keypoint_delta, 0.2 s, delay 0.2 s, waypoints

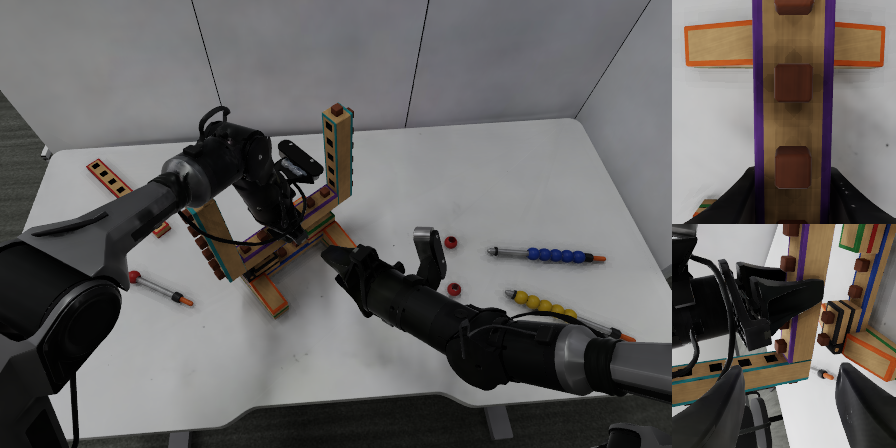R -2 516 266, -68 38 63, 32 92 -21, 46. L -92 590 375, 14 98 12, 65 0 -76, 31. Camera 704, -1 84 54, 100 1 0

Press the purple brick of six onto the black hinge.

R485506483485478486491488504 L499510501476501523517500476
